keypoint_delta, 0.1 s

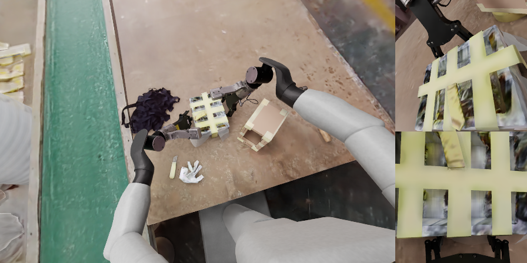R 103 737 391, -40 92 -3, -24 -8 97, 71. L -65 740 336, 54 56 63, 20 64 -74, 0. Camera 778, -4 94 34, 100 5 0

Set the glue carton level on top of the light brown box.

R488498496497499499495498498 L515499502506499496505493503
